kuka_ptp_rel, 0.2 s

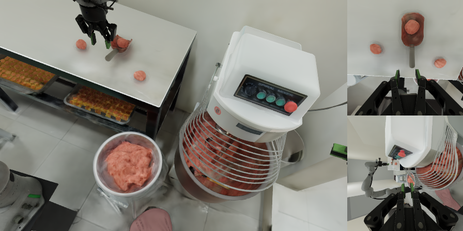R joints 12 -67 -43 -159 25 113 -8, 319 -467 999, 38 81 -45, 2 -49 -87, 20. L joints 1 -3 -12 -112 -1 113 -11, 550 360 924, 7 -1 -100, 1 -100 1, 52. Camera -14 7 1423, 56 0 -83, 24 -96 16

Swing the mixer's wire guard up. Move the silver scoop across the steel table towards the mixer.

R: PTP_REL {A1 3.24, A2 0.65, A3 -13.65, A4 1.15, A5 -1.38, A6 -2.97, A7 -9.74}
R: GRIP(20.1)
L: PTP_REL {A1 -0.87, A2 3.70, A3 -0.01, A4 4.33, A5 0.52, A6 -2.03, A7 -1.23}
